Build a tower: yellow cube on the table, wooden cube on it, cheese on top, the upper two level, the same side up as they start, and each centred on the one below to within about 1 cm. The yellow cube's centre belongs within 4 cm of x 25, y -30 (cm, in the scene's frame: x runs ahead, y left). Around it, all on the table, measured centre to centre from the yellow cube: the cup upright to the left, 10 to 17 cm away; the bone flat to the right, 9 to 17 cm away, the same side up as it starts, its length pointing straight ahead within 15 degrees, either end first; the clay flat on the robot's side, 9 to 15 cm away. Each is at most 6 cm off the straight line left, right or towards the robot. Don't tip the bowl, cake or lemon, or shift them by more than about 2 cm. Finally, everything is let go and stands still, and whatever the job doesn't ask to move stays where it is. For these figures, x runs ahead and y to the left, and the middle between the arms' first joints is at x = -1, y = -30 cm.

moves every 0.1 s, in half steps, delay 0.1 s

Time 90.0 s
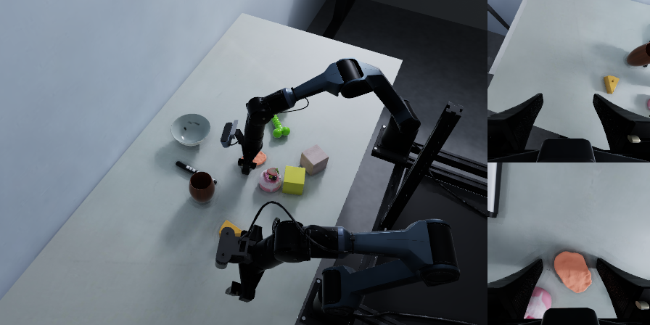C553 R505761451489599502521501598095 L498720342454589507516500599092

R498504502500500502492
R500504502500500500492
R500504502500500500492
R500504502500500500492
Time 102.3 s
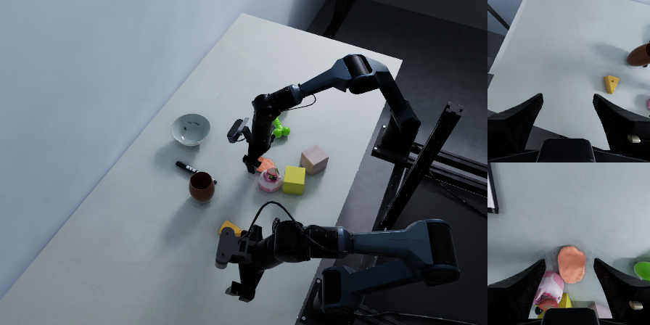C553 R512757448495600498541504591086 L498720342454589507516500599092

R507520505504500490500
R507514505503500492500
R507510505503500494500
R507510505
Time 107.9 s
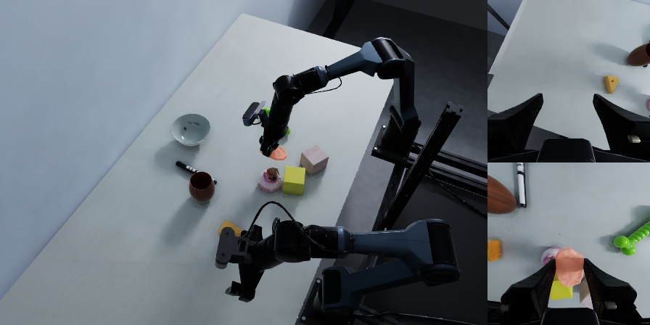C553 R523738444486599496543509590049 L498720342454589507516500599092

R624480408492506497500
R626486406493508495500
R624488406495508495500
R606510415494508497500
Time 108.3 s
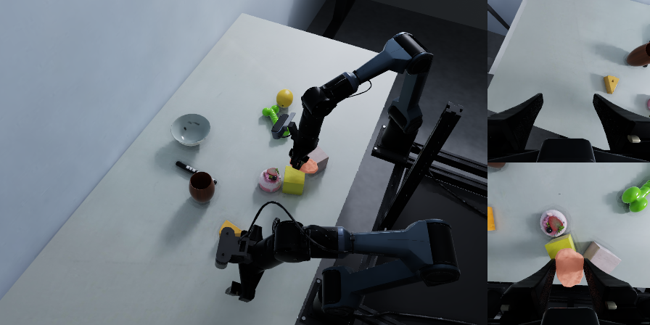C553 R545737431492600496546507588049 L498720342454589507516500599092

R592530429497508495500
R560554448498506498500
R536566460498506498500
R513568472498504500506
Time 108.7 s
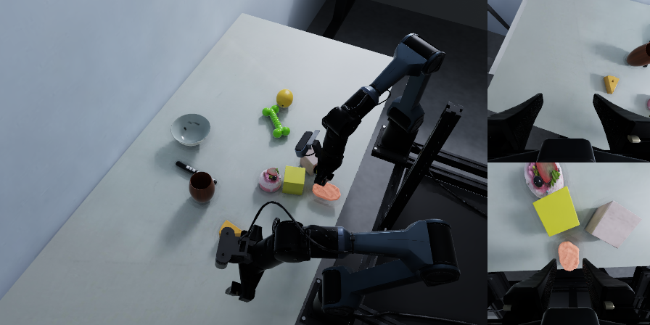C553 R560743421498600498550503587045 L498720342454589507516500599092

R503564480
R497550483498502502506
R500500500500500500500
R500500500500500500506
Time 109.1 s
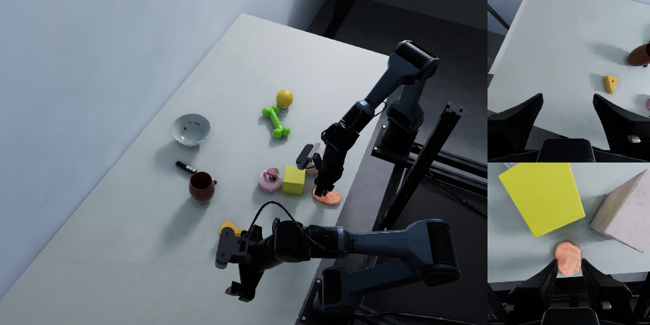C553 R562754421500600500551500586041 L498720342454589507516500599092

R500496498
R495494493497500504506
R495494491
R495494491495500503506
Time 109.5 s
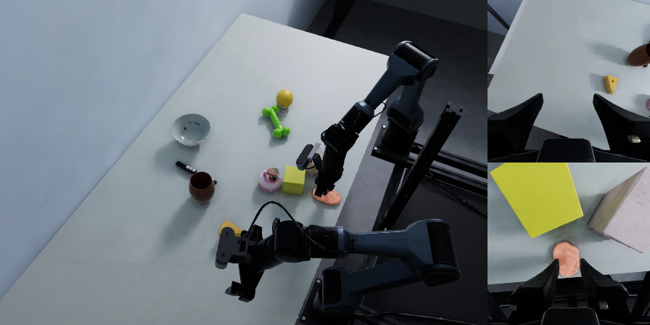C553 R563754421501600502551498586036 L498720342454589507516500599092

R495494491
R495494491495500503506
R495494491
R495494491495500503506
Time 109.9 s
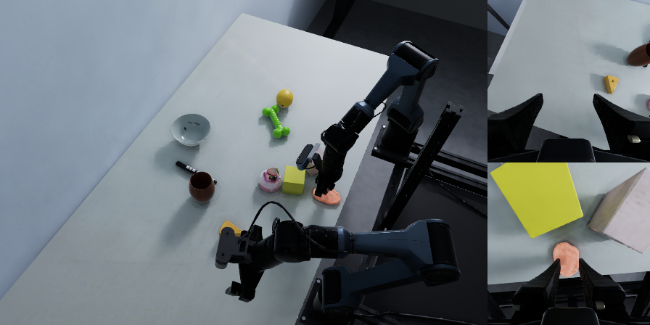C553 R563754421501600502551498586032 L498720342454589507516500599092

R495494491
R495494491
R495494491
R495494491
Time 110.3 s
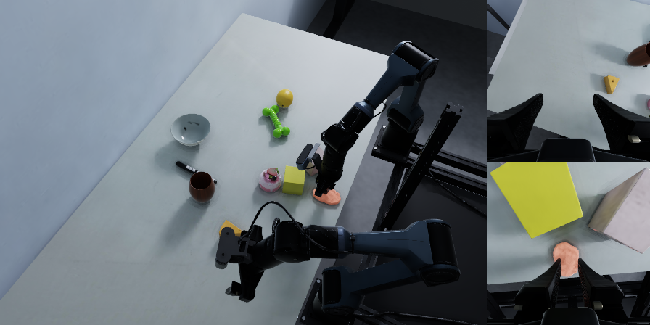C553 R563754421501600502551498586029 L498720342454589507516500599092

R497470493499486508540
R496446497502472513540
R497430508503456517540
R497426518505446519530
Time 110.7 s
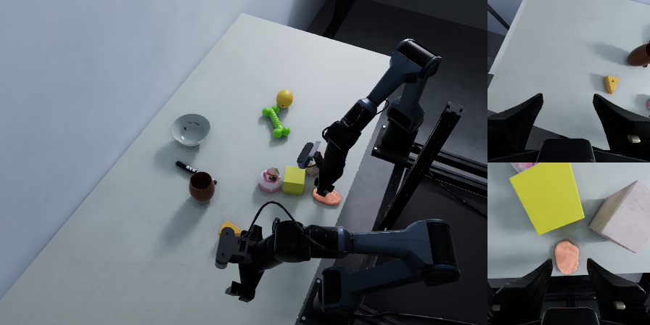C553 R562750421498600501544500590067 L498720342454589507516500599092

R497436530504442521521
R499448540504440521510
R500466549504438521506
R497476554504440523500
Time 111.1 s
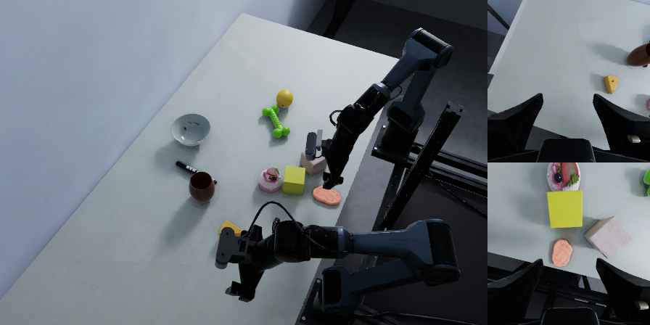C553 R562741426487599501515501599095 L498720342454589507516500599092

R490484555500440524500
R488488555498440524500
R489490553496442522500
R492492547492446521500
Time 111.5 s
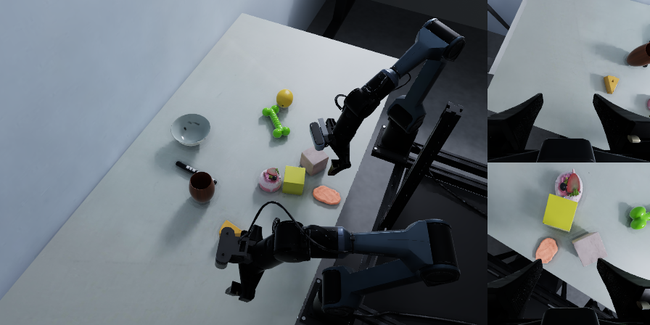C553 R561739436477597496482500598097 L498720342454589507516500599092

R494494544491452519500
R493494541491456517500
R493494537491462515500
R494494535492468513500
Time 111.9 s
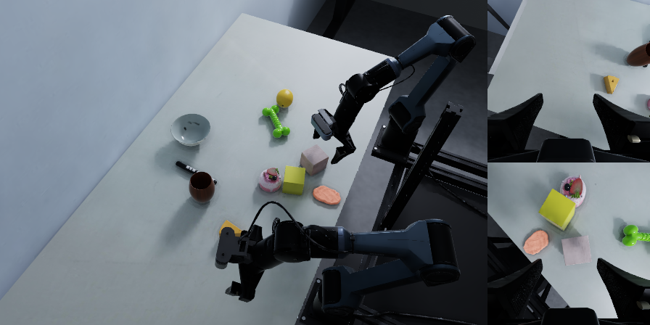C553 R561739444473595486457501590097 L498720342454589507516500599092

R493494519494480511500
R493492507495490507500
R492492499497498506500
R492492497
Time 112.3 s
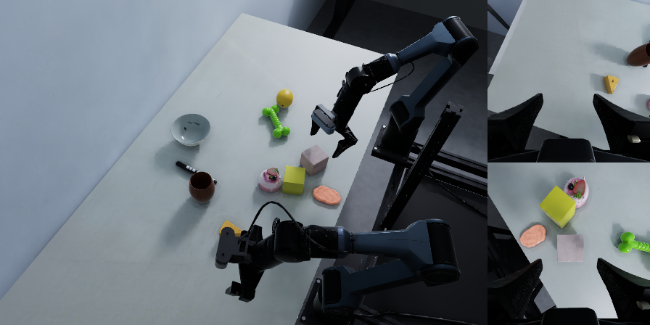C553 R561739448472594480446501584097 L498720342454589507516500599092

R495492495
R495492495
R495492495
R495492495
R495492495
R494494497
R494496497
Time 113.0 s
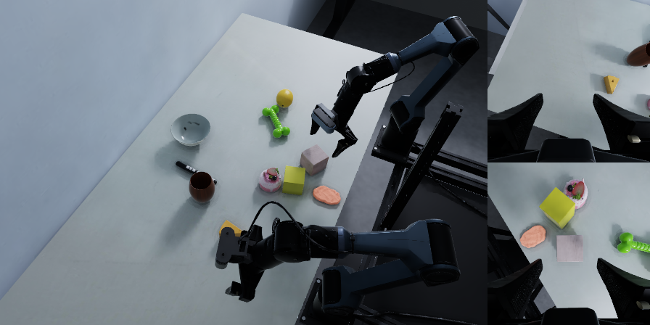C553 R560738448471594480446501584097 L498720342454589507516500599092

R496498497
hold
hold
R491524494
R484546489
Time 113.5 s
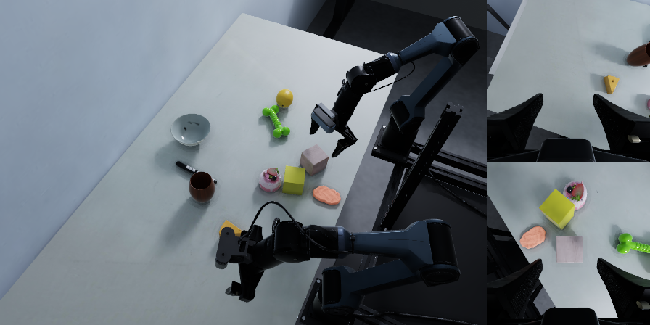C553 R560738448470593480447501585097 L498720342454589507516500599092

R486546489500500498500
R486546489
R488544490
R488544490
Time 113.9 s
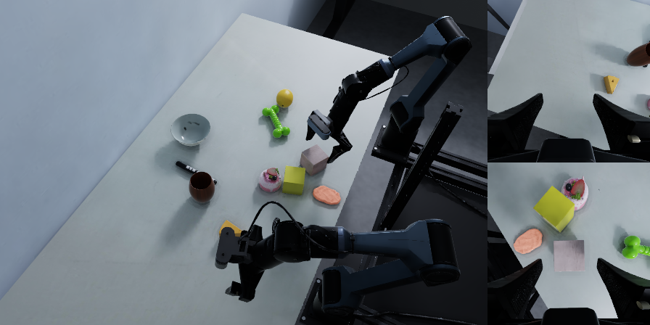C553 R557744446469593480447501585097 L498720342454589507516500599092

R489540492
R493530495
R495526495
R497524495
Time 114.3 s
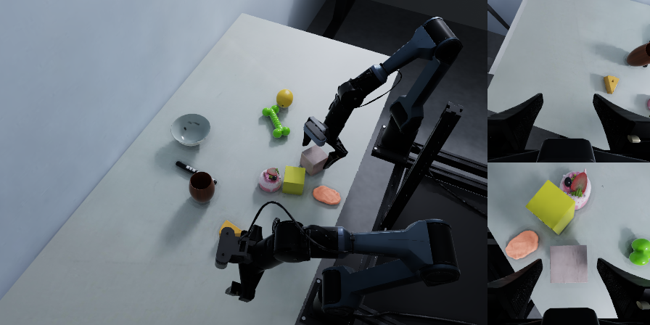C553 R555749445469593480448501585097 L498720342454589507516500599092

R499524494
R499524494
R499526496
R498520498
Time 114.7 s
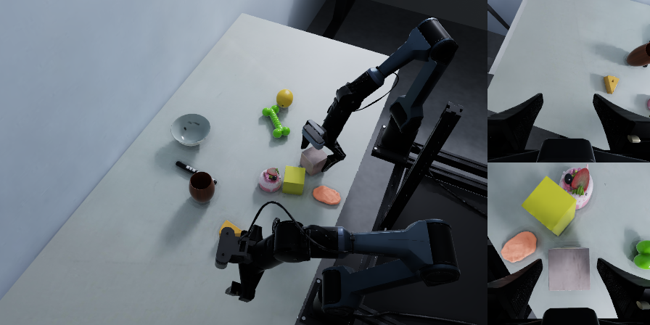C553 R554752445469593480448501585097 L498720342454589507516500599092

R500514498
R502510498
R504508499500498498460
R504508499500498498460
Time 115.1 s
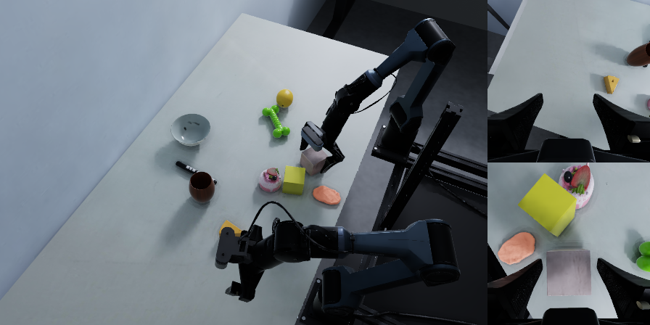C553 R554753444469593480448501585091 L498720342454589507516500599092

R504508499501498496460
R504508499501500496470
R504508499501500496476
R504508501501500496476
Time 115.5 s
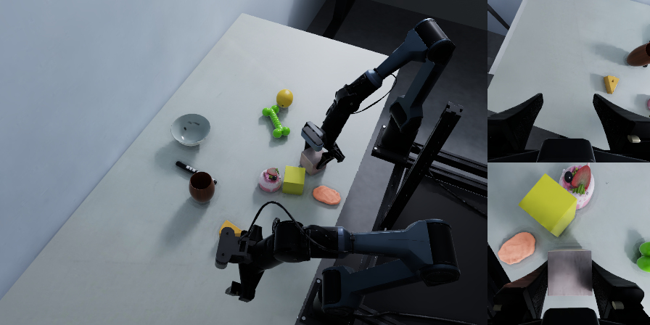C553 R554753444469593480447501585059 L498720342454589507516500599092

R504508501501498496476
R504508501
R504508499
R504508499
R504508499
R504508499
R504508499
R504508499
R504508499
R504508499
R504508501
R504508501
R504508499
R504508499
R504506499
R504506501
R504508501
R504508499
R504506499
R504506499
R504508499
R504506501
R504508501
R504508499
R504508499
R504506499
R504484501501502496490
R504460501501504496490
R502422500500518498490
R498388502502528500490
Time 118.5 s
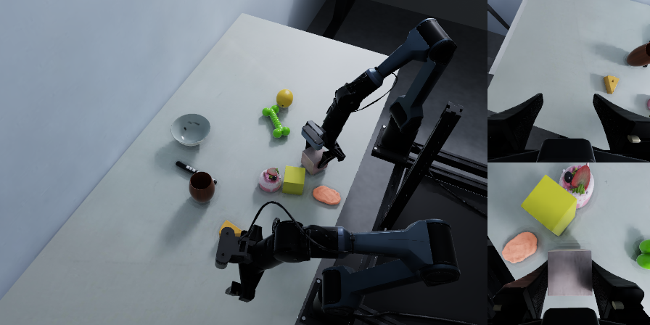C553 R555751444471594480449503586059 L498720342454589507516500599092

R494366501502542502490
R494360499502550500490
R492378486502552498490
R488396476502550498490
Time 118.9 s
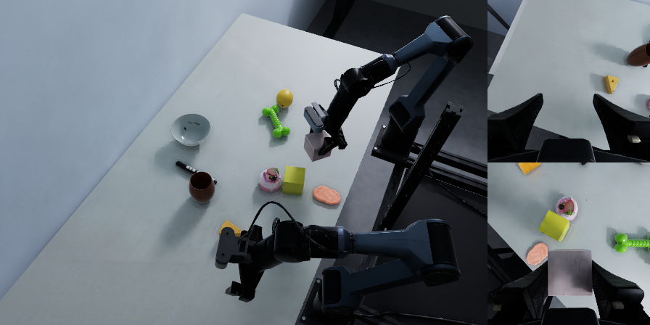C553 R554731443468594487468503595059 L498720342454589507516500599092

R478434449502548500490
R468464427502548500490
R465498423504544501490
R466518429504540501490
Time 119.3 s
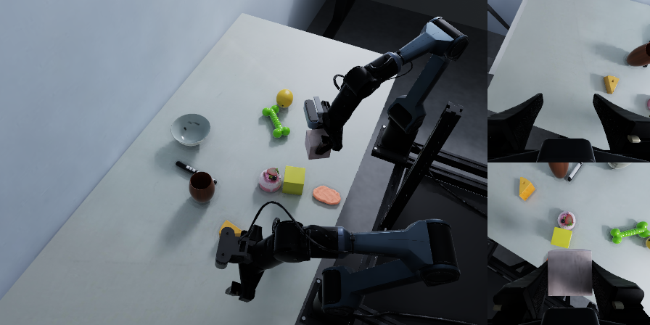C553 R551721433467594495494503600059 L498720342454589507516500599092

R475536457504532503490
R483550479502526502490
R487546492501518504490
R490542498501514504490
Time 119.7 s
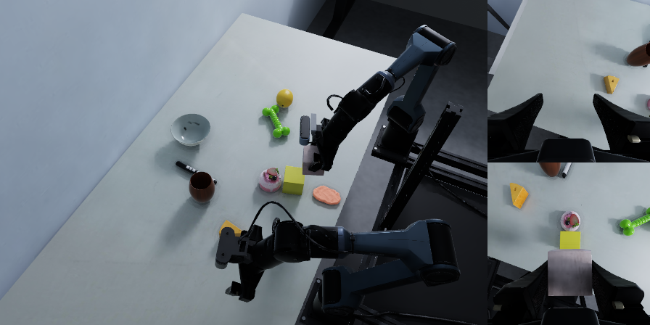C553 R548728426468595502512502599059 L498720342454589507516500599092

R492524501501508504490
R491510503
R491500503
R493498503
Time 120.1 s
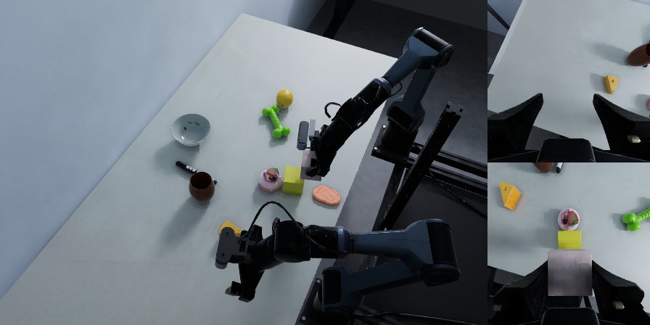C553 R548732426468595504517502598059 L498720342454589507516500599092

R493498503
R493498503
R493498503
R493498503
R493498503
R495498503
hold
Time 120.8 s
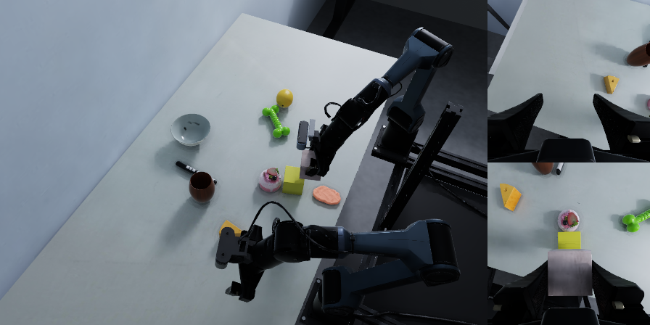C553 R548732426467594504517502599059 L498720342454589507516500599092

hold
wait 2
R479504502
R460508505
R460506505
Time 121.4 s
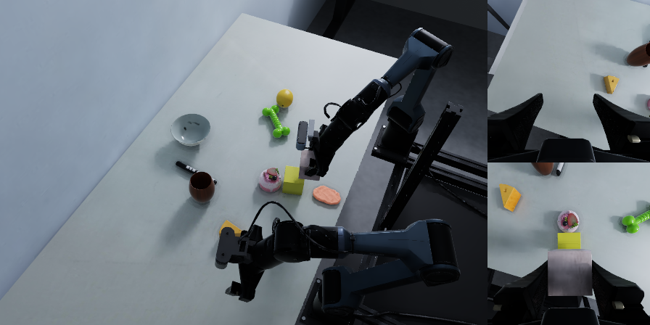C553 R546733426467594505517501599059 L498720342454589507516500599092

R460508505
R467510502
R467512500
R471510501
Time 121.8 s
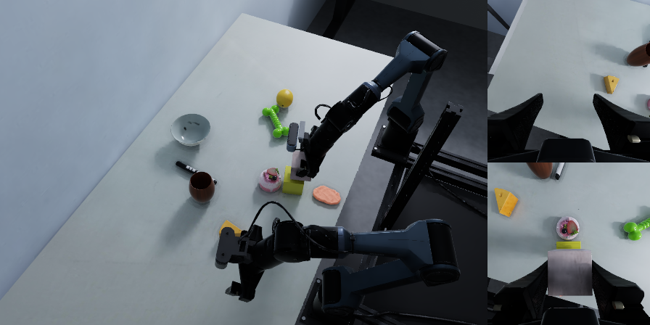C553 R541735427467594506517500599059 L498720342454589507516500599092

R478506500
R486506500
R490508498
R492512497
